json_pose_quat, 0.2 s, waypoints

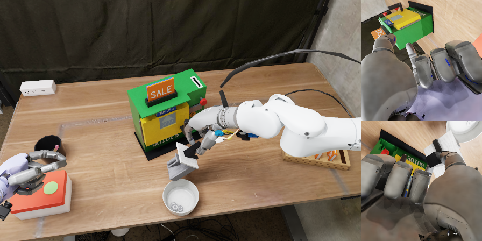R 459 -29 216, -13 7 -99, -98 -18 12, 15, tips -60 -148 228, -57 -174 229, -30 -142 132, -9 -145 129, 10 -152 121. L 445 328 268, 8 -95 -31, 78 26 -57, 24, tips -55 155 215, -53 188 216, -24 157 120, -4 160 116, 15 165 107. Camera 35 94 876, 62 -11 -77, -18 -98 0
{"right": {"position": [0.459, -0.029, 0.216], "rotation": [0.014, 0.763, -0.642, -0.075], "gripper": 0.015, "thumb": [-0.060, -0.148, 0.228], "index": [-0.057, -0.174, 0.229], "middle": [-0.030, -0.142, 0.132], "ring": [-0.009, -0.145, 0.129], "little": [0.010, -0.152, 0.121]}, "left": {"position": [0.445, 0.328, 0.268], "rotation": [0.286, 0.331, 0.740, -0.511], "gripper": 0.024, "thumb": [-0.055, 0.155, 0.215], "index": [-0.053, 0.188, 0.216], "middle": [-0.024, 0.157, 0.120], "ring": [-0.004, 0.160, 0.116], "little": [0.015, 0.165, 0.107]}}

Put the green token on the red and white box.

{"right": {"position": [0.472, -0.038, 0.193], "rotation": [-0.048, 0.723, -0.682, -0.100], "gripper": 0.000, "thumb": [-0.060, -0.147, 0.228]}, "left": {"gripper": 0.027, "thumb": [-0.054, 0.156, 0.214], "little": [0.015, 0.166, 0.107]}}
